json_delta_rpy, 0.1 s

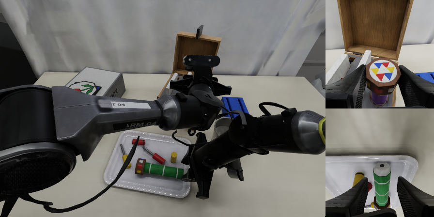R 198 -92 53, 5 43 -90, -99 14 1, 41. L 427 -133 191, 92 -15 -36, -15 -99 2, 44. Camera 20 -22 492, 68 0 -73, 2 -100 1

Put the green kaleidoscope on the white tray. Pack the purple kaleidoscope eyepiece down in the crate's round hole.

{"right": {"position": {"x": 0.1, "y": 1.1, "z": -1.9}, "grip": 0.43}, "left": {"position": {"x": -0.5, "y": 0.5, "z": -2.4}, "grip": 0.00}}
